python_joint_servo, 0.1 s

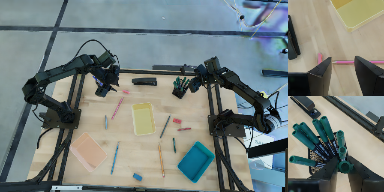R joints -58 63 45 -36 -13 -7, 226 -278 157, 36 48 -80, 70 -71 -11, 11. L joints 37 82 72 -59 22 54, 136 164 196, -11 -48 -87, -94 34 -7, 28. Camera -298 -6 1039, 42 1 -91, 5 -100 1
right.servo_j([-1.015, 1.105, 0.779, -0.627, -0.228, -0.130])
right.gripper.move(0.011)
left.servo_j([0.649, 1.437, 1.255, -1.034, 0.382, 0.938])
left.gripper.move(0.028)

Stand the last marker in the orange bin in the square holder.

right.servo_j([-1.046, 1.096, 0.711, -0.560, -0.263, -0.145])
right.gripper.move(0.000)
left.servo_j([0.678, 1.446, 1.279, -1.097, 0.360, 1.003])
